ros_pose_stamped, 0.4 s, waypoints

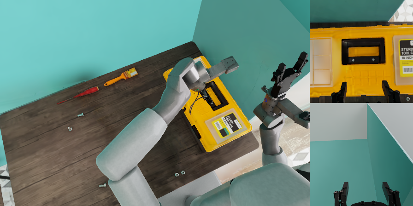R 305 -286 591, 29 2 96, 5 -100 0, 70. L 422 -134 306, 3 -41 -91, -100 -1 -3, 70. Camera 153 210 1118, 35 -16 -92, -42 -91 0
right_pose: {position: {x: 0.3054, y: -0.2856, z: 0.5915}, orientation: {x: -0.148, y: -0.004, z: -0.989, w: 0.027}}
right_gripper: {position: 0.0702}
left_pose: {position: {x: 0.4222, y: -0.1339, z: 0.3061}, orientation: {x: 0.694, y: -0.689, z: 0.159, w: 0.135}}
left_gripper: {position: 0.0701}

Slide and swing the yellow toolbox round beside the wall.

finished: true
